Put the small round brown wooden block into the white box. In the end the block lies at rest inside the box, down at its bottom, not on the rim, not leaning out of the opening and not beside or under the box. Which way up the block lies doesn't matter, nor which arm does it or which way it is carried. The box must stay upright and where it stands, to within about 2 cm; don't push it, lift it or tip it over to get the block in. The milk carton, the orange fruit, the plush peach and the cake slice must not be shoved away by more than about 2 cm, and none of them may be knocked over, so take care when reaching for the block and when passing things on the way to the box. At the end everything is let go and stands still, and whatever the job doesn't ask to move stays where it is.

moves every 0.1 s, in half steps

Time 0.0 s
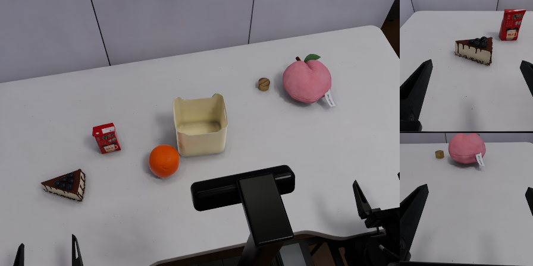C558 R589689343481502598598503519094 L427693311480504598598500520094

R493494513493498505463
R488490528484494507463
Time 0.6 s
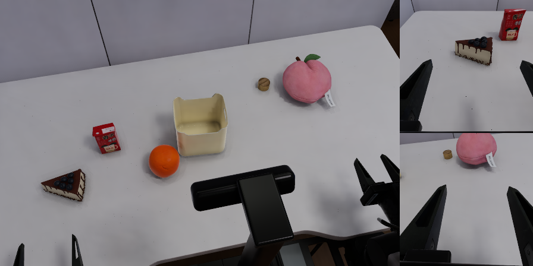C558 R585684353477514596597515521057 L427693311480504598598500520094

R471500563466502507500
R464500560469496503500
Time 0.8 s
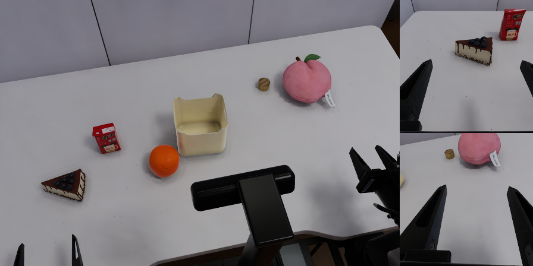C558 R582682358476521595596520520057 L427693311480504598598500520094

R465506562469500501500
R467506566467506503500
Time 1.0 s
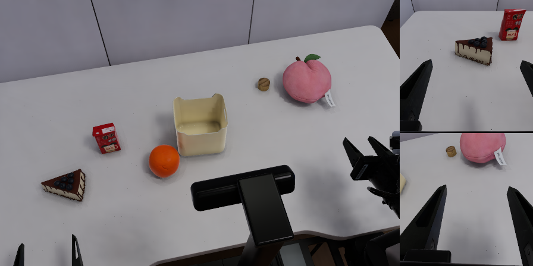C558 R579681363476528593595524517057 L427693311480504598598500520094

R463504563469506501500
R459510563469506499500
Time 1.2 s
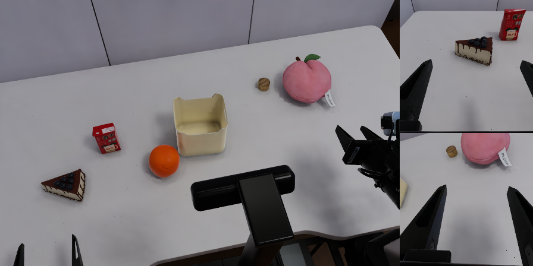C558 R576680369478535591595527513057 L427693311480504598598500520094

R457512564469508499500
R456510566469508499500
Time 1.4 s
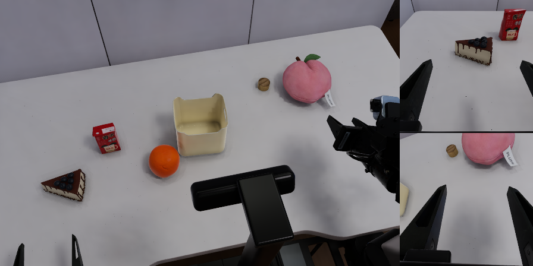C558 R572679375480543588595529508057 L427693311480504598598500520094

R454512568472508496500
R454516568472512496500
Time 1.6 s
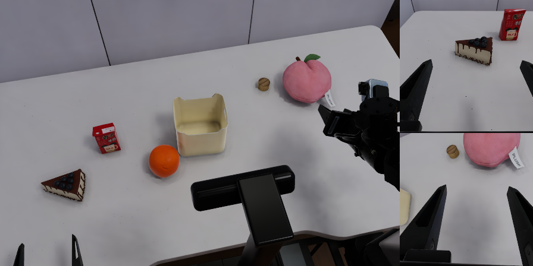C558 R568679380483549585595530502057 L427693311480504598598500520094

R450518567472512496500
R448522566473512494500
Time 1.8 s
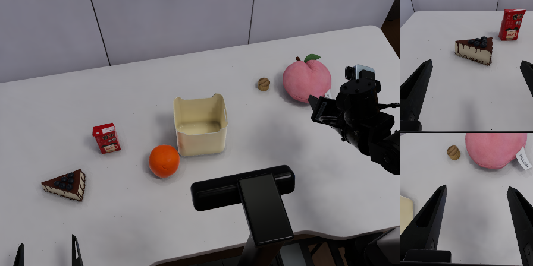C558 R564679386487556582595530495057 L427693311480504598598500520094

R448526566475512492500
R447528564476512490500
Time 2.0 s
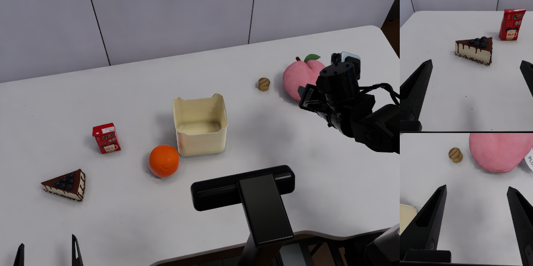C558 R559680392491561579595528489057 L427693311480504598598500520094

R447534562477514491500
R447538562479516491500
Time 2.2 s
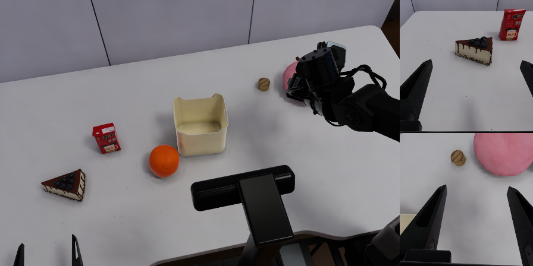C558 R554681397496566575595526482057 L427693311480504598598500520094

R447542560480516489500
R448550558480514487500
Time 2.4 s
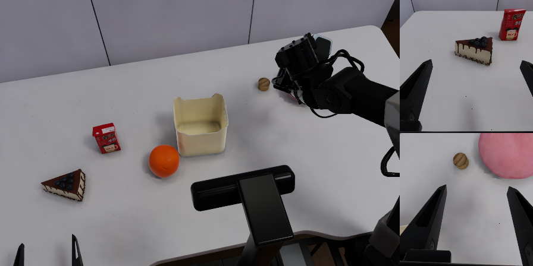C558 R550682403502569572594523476057 L427693311480504598598500520094

R450556556482516488500
R453562555483516486500
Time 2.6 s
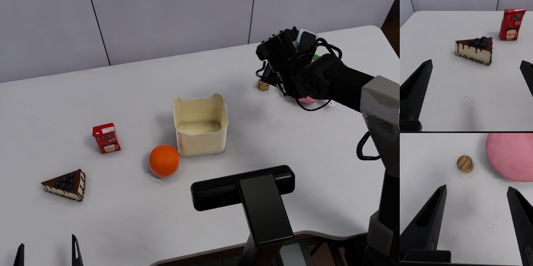C558 R545685407508572569593519469057 L427693311480504598598500520094

R458572552483516486500
R462580549485518486500
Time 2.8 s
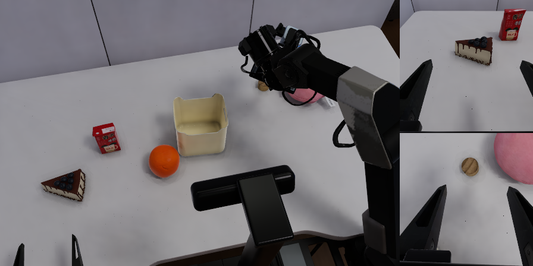C558 R541690412514574566592515463057 L427693311480504598598500520094

R470582542485516484500
R481564529489510487500
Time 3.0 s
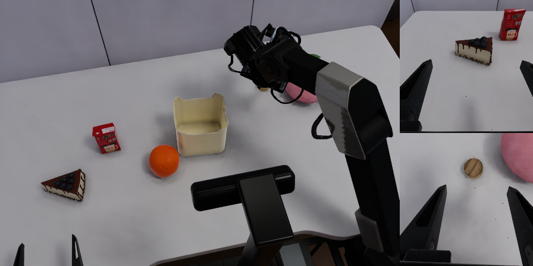C558 R539695415520576562590510458057 L427693311480504598598500520094

R492558519490508490500
R499554514492510490500
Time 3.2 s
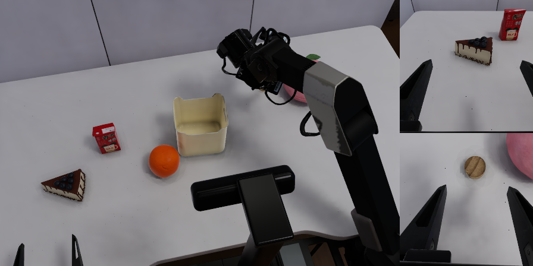C558 R538699417524576560589507456057 L427693311480504598598500520094

R499546514495510493500
R500542510495508493500
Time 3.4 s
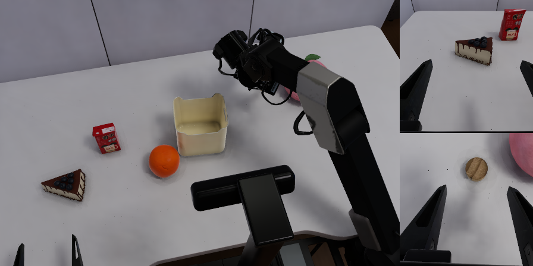C558 R538702418527576559588506453057 L427693311480504598598500520094

R503538507494506492500
R503530507495506495500
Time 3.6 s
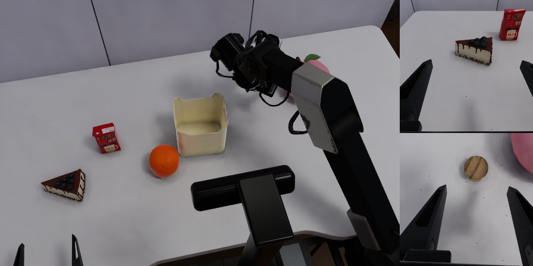C558 R538704419529576558587504451057 L427693311480504598598500520094

R503528507497506495500
R503526505497504495500
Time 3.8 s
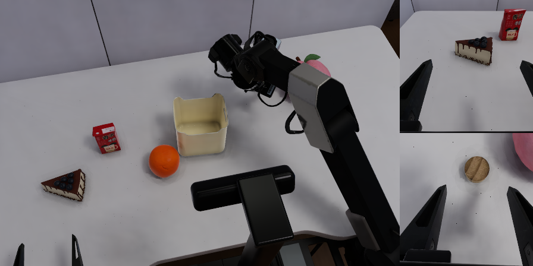C558 R538706419531576557586503450057 L427693311480504598598500520094

R501526504497504495500
R503524505497504495500
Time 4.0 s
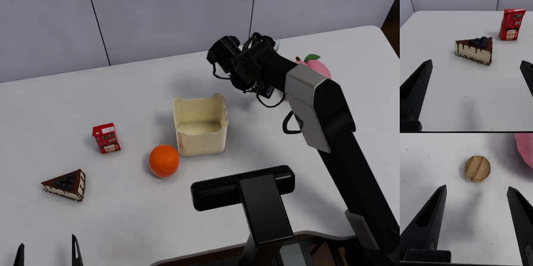C558 R537707420532576557586502449057 L427693311480504598598500520094

R503518503
R504514501
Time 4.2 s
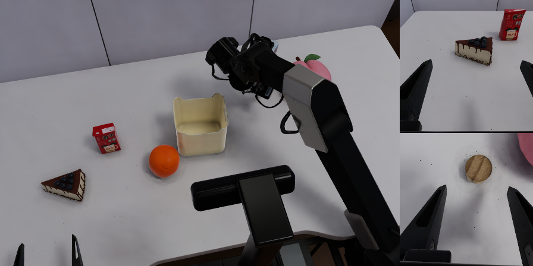C558 R537709420533576556586501449057 L427693311480504598598500520094

R504508501
R504506501
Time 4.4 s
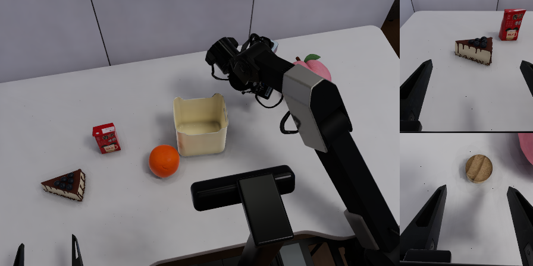C558 R537709420533576556586501449057 L427693311480504598598500520094

R504506499
R504506499
R504504499
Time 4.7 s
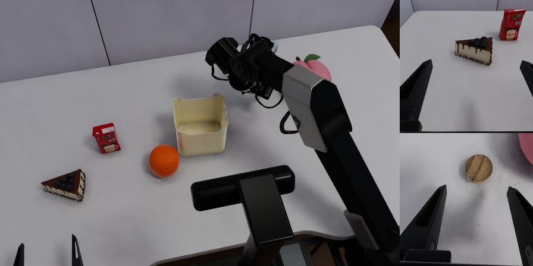C558 R537709420533576556586501448057 L427693311480504598598500520094

R504504501
hold
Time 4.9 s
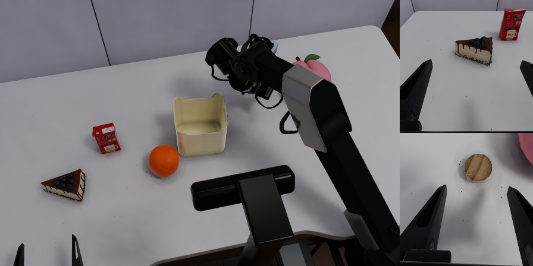C558 R537709420533576556586500448057 L427693311480504598598500520094

hold
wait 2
R508512510500500502493
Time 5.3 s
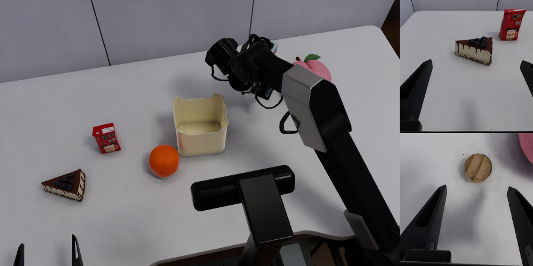C558 R537709420533576556586501448056 L427693311480504598598500520094

R514522518500500502493
R522526521
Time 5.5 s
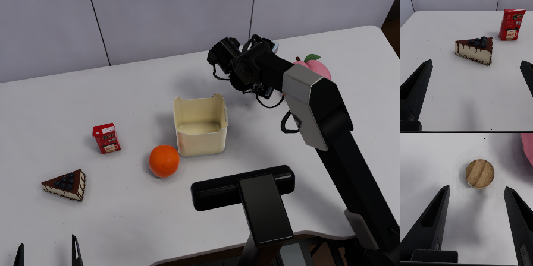C558 R539711422533576556586501448051 L427693311480504598598500520094

R518522519
R511516513
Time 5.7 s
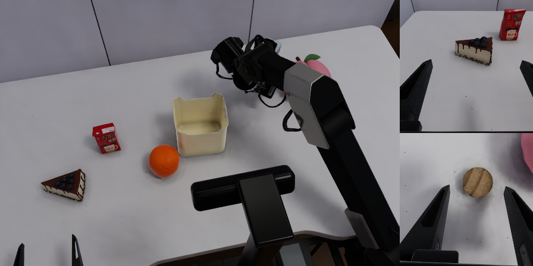C558 R540713424533576556585501448051 L427693311480504598598500520094

R506516508
R506516508
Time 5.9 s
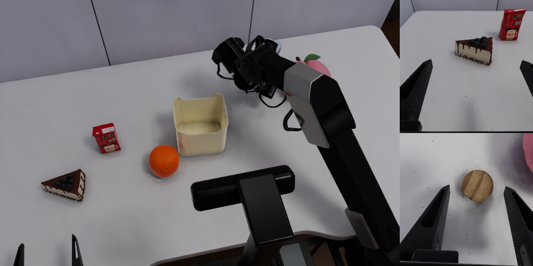C558 R541714425533576556585501448051 L427693311480504598598500520094

R506516508
R508516510
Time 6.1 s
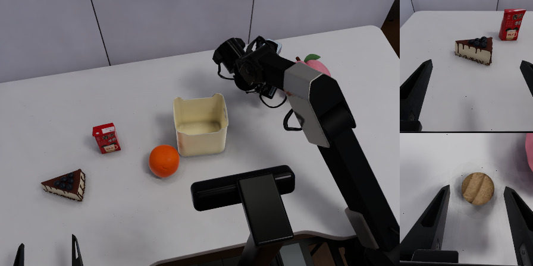C558 R541715426533576556585501448051 L427693311480504598598500520094

R508516510
R506514508
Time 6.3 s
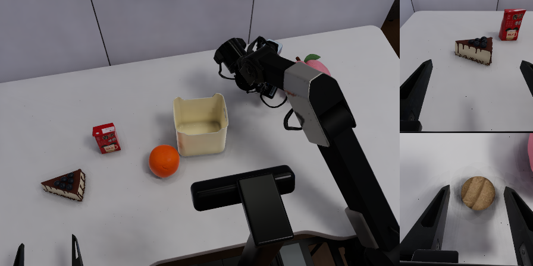C558 R542716427533576556585501448051 L427693311480504598598500520094

R503510503498500500469
R502506500498500500469
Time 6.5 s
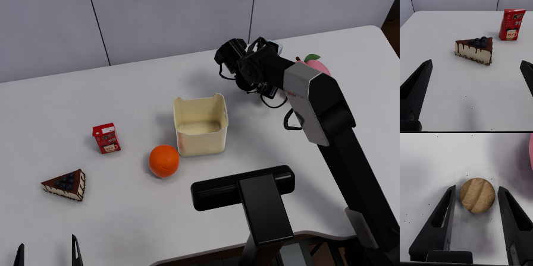C558 R542717427533576556585501448035 L427693311480504598598500520094

R500502500500500500481
R500502500500500500490
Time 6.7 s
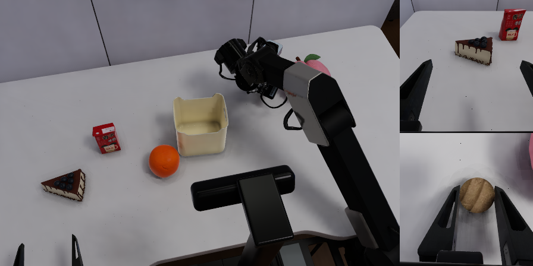C558 R542717427533576556585501448030 L427693311480504598598500520094

R500502500500500500490
R500500500500500500490
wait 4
R496480489497496505490
R491458477494490509490
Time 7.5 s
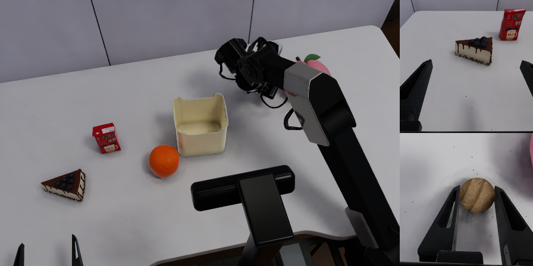C558 R542717426531577555586501449030 L427693311480504598598500520094

R476432460491482514490
R465406455492476519490
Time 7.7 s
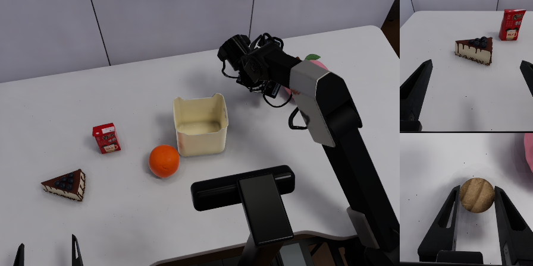C558 R540712422525582552589502455030 L427693311480504598598500520094

R449392452493472521490
R437390451495470521490
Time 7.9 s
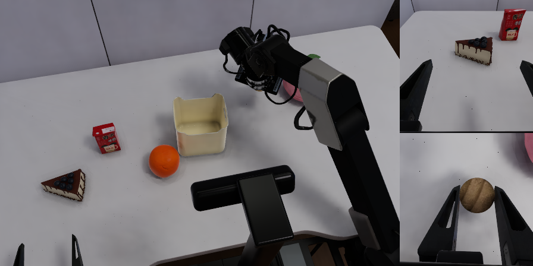C558 R535704417515585550593505463030 L427693311480504598598500520094

R425398450497468522490
R423410450499468522490
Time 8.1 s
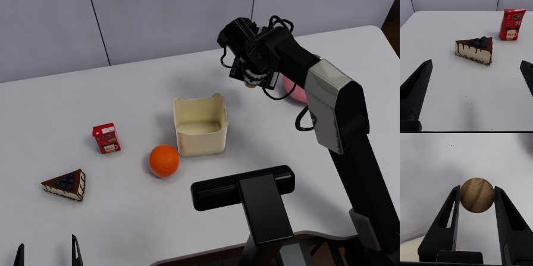C558 R528695412503587549596512473030 L427693311480504598598500520094

R428430455501470521490
R436444459502472519490
